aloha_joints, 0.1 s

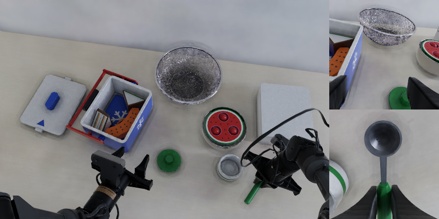R joints 14 106 -58 16 50 21, 298 -230 44, -8 18 -98, -47 -87 -13, 16. L joints -51 91 -14 -43 -57 5, 283 124 137, 90 -26 -35, -23 -96 14, 66. Camera 8 -3 963, 45 7 -89, 16 -99 0
[-0.897, 1.580, -0.253, -0.757, -0.997, 0.091, 0.66, 0.236, 1.842, -1.010, 0.275, 0.874, 0.367, 0.16]

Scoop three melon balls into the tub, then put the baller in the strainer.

[-0.932, 1.641, -0.331, -0.687, -0.991, -0.012, 0.55, 0.197, 1.811, -1.016, 0.397, 0.879, 0.278, 0.00]
